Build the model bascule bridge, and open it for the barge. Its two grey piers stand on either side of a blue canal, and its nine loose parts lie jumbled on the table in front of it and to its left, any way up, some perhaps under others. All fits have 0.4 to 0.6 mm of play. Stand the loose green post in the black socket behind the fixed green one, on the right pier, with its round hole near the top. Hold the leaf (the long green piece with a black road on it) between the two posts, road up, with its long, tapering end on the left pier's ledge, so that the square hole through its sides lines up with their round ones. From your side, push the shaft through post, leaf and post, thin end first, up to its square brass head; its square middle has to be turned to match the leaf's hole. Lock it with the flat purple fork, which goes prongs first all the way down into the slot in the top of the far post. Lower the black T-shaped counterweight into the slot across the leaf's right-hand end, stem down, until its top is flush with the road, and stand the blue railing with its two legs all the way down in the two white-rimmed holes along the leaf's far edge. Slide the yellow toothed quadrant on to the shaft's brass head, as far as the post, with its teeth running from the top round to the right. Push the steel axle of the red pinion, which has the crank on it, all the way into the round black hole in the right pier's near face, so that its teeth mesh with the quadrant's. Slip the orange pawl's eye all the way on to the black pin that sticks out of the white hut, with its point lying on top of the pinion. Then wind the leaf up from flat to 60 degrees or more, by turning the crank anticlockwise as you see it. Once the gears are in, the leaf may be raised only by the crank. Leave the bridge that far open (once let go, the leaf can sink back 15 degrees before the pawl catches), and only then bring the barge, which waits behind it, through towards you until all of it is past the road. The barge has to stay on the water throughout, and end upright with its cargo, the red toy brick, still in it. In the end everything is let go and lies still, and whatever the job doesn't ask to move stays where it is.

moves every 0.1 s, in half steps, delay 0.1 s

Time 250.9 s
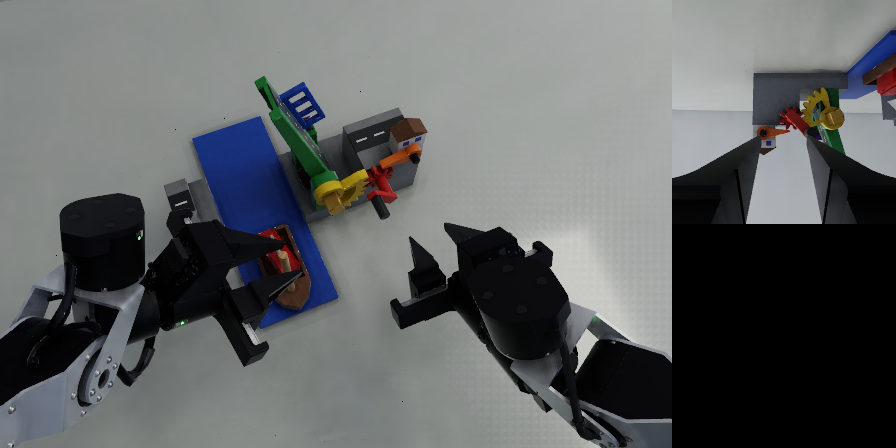C565 R526631309467550580407500463041 L486626298574550544447503585035

L441476487498490502500
L431482486495484505500
L445486492497486505500
L446488496495482505500
L441494499492480506500
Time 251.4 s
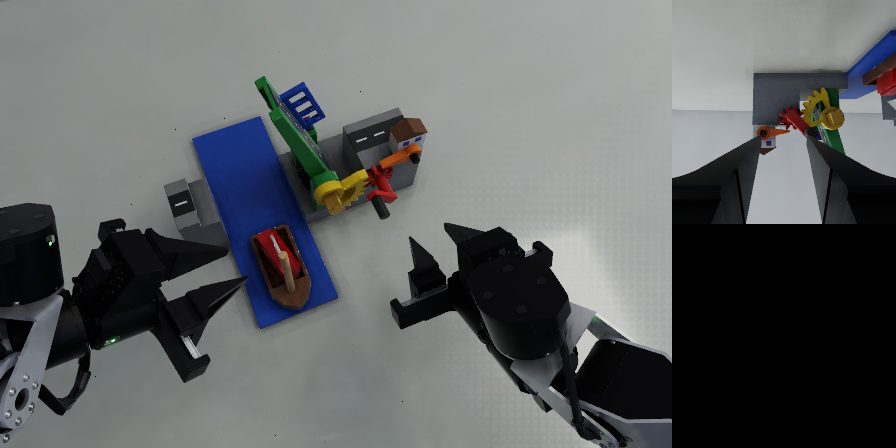C565 R526631309467550580407500463041 L473622296568554550439504579035

L438494500494480507500
L463496500497488503500
L469496499497490503500
L469498499495490503500
L467496501497490503500
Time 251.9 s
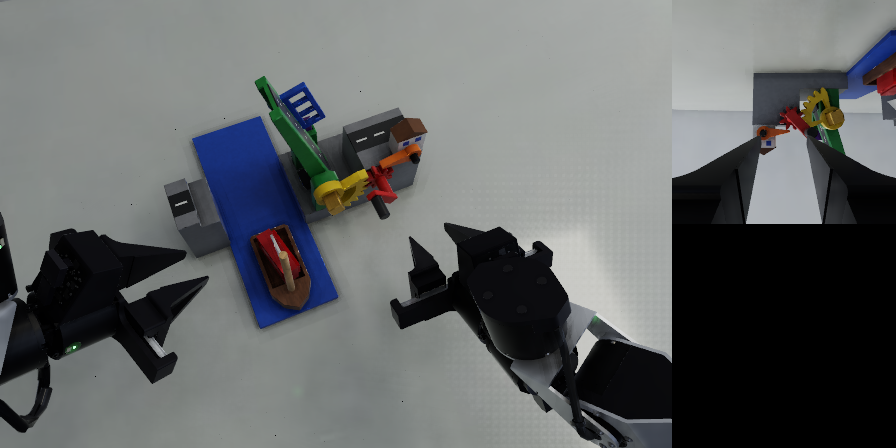C565 R526631309467550580407500463041 L463622295560559554430506571035

L473496502497492503500
L477496503499492504500
L481496502500494502500
L482496500500494502500
L482498500498494502500
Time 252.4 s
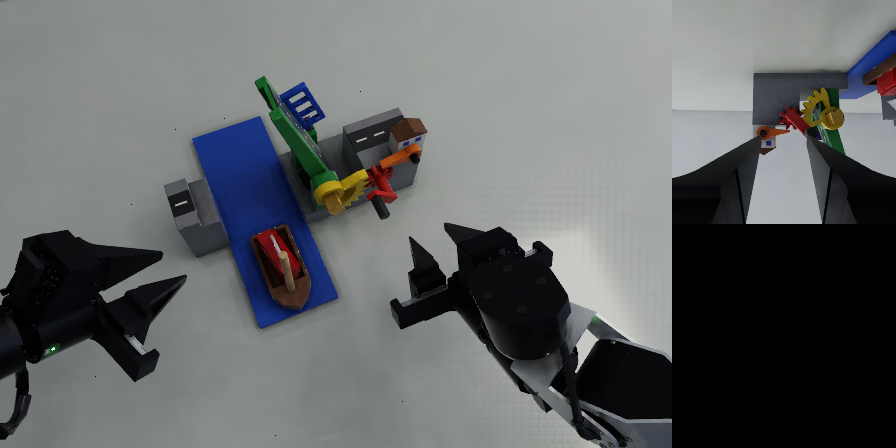C565 R526631309467550580407500463041 L459621295555561557426505567035

L482498500498494502500
L487498501
L493496503
L496496501
L496498501
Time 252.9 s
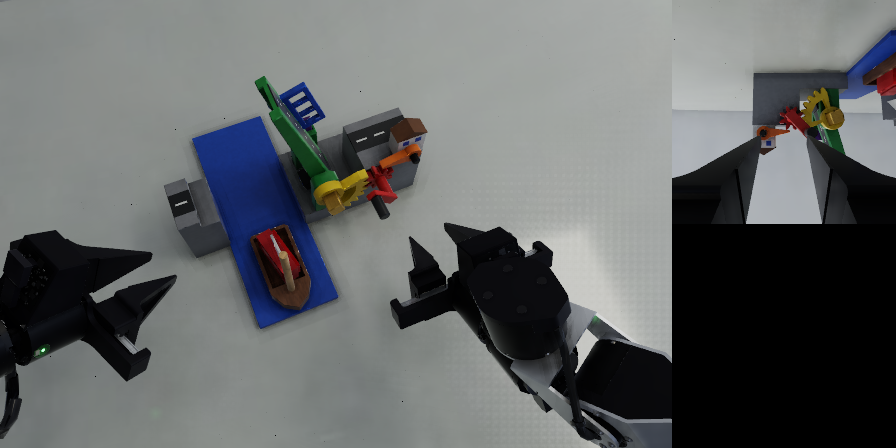C565 R526631309467550580407500463041 L457621295554562558424505565035

L496498501
hold
hold
hold
hold
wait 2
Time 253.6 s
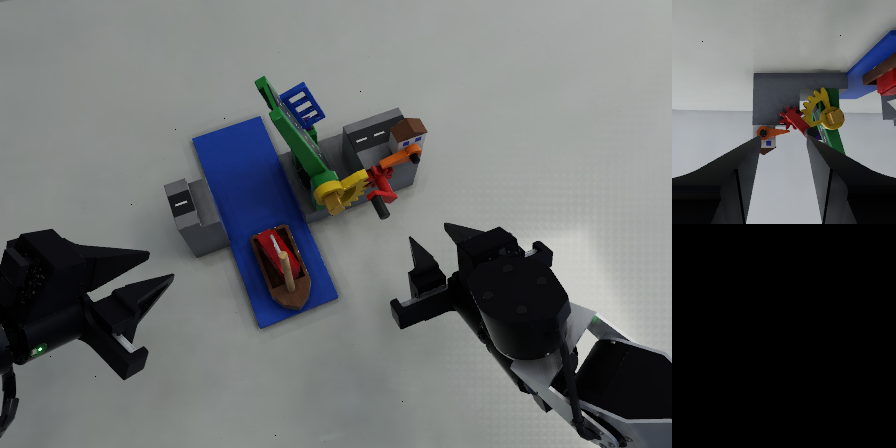C565 R526631309467550580407500463041 L456621295553562558424505565035

hold
hold
hold
hold
hold
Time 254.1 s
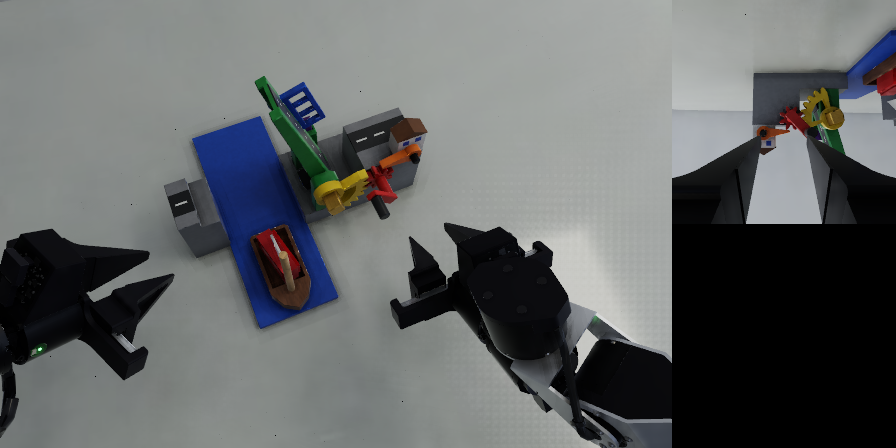C565 R526631309467550580407500463041 L456621295553562558424505565035

hold
hold
hold
hold
hold
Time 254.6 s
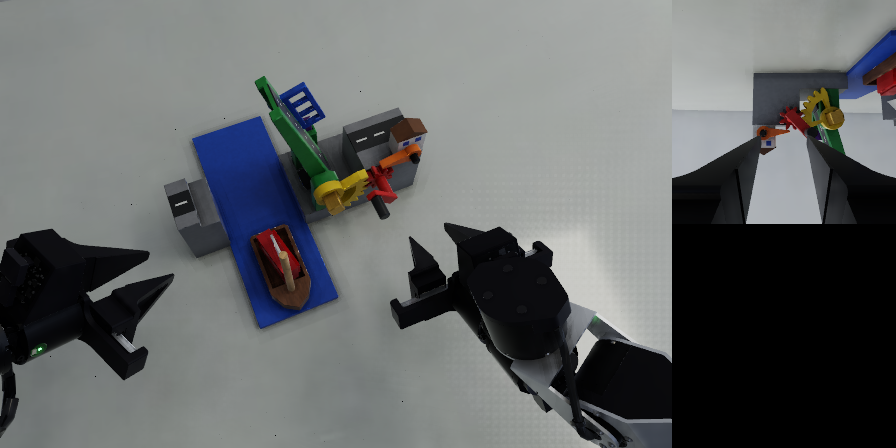C565 R526631309467550580407500463041 L456621295553562558424505565035

done
